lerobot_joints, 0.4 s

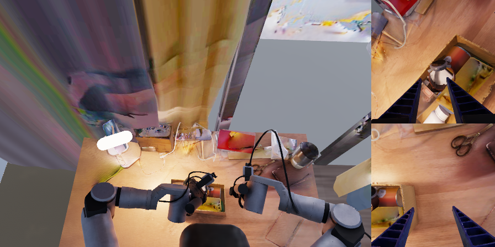R joints -64 -67 71 -122 -57 73 -10, 355 -210 132, 31 -3 -95, -7 -100 0, 69. L joints -69 41 -80 -113 33 62 41, 377 -26 116, 44 -36 -82, -77 -62 -14, 47. Camera 72 35 1328, 46 1 -89, 3 -100 0
{"right_j1.pos": -64.1, "right_j2.pos": -67.5, "right_j3.pos": 70.8, "right_j4.pos": -122.1, "right_j5.pos": -56.8, "right_j6.pos": 73.2, "right_j7.pos": -10.1, "right_grip.pos": 66, "left_j1.pos": -68.9, "left_j2.pos": 40.6, "left_j3.pos": -80.4, "left_j4.pos": -112.8, "left_j5.pos": 33.1, "left_j6.pos": 62.1, "left_j7.pos": 41.5, "left_grip.pos": 45}

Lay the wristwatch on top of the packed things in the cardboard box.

{"right_j1.pos": -64.1, "right_j2.pos": -67.5, "right_j3.pos": 70.8, "right_j4.pos": -122.1, "right_j5.pos": -56.8, "right_j6.pos": 73.2, "right_j7.pos": -10.1, "right_grip.pos": 67, "left_j1.pos": -66.6, "left_j2.pos": 40.3, "left_j3.pos": -81.4, "left_j4.pos": -112.4, "left_j5.pos": 27.4, "left_j6.pos": 60.4, "left_j7.pos": 40.4, "left_grip.pos": 45}
